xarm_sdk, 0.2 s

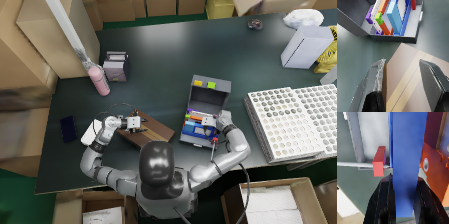R 277 -281 119, 3 1 -100, 95 -30 2, 17. L 278 78 237, 15 -82 -55, -95 2 -30, 36. Camera -131 -30 1120, 47 0 -88, -5 -100 -2
right.set_servo_cartesian([277.5, -281.0, 118.9, 178.8, -1.1, 72.6])
right.set_gripper_position(180)
left.set_servo_cartesian([278.1, 78.0, 237.5, -151.5, -51.6, -114.3])
left.set_gripper_position(387)

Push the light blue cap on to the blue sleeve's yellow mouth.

right.set_servo_cartesian([277.5, -281.3, 114.0, 178.9, -1.1, 72.3])
right.set_gripper_position(0)
left.set_servo_cartesian([278.0, 78.1, 237.6, -151.5, -51.6, -114.3])
left.set_gripper_position(388)
